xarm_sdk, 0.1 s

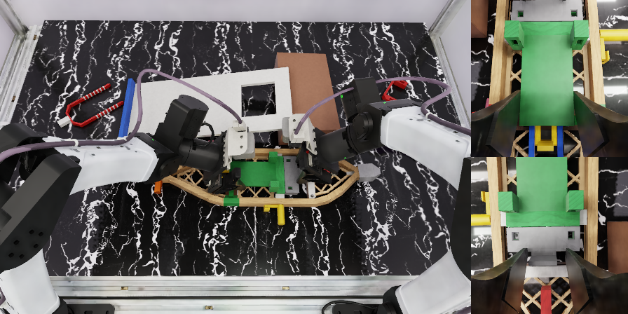R 300 -161 47, 1 70 -71, 100 -2 0, 43. L 298 -35 34, 0 -87 -50, -100 1 -1, 58. Camera -10 -11 724, 45 -1 -89, 0 -100 1
right.set_servo_cartesian([300.5, -161.2, 46.9, 179.8, -44.4, 89.1])
right.set_gripper_position(432)
left.set_servo_cartesian([297.9, -35.2, 34.3, -178.3, -60.0, -92.1])
left.set_gripper_position(577)

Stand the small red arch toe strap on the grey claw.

right.set_servo_cartesian([299.7, -167.5, 53.6, 180.1, -44.7, 89.5])
right.set_gripper_position(434)
left.set_gripper_position(440)
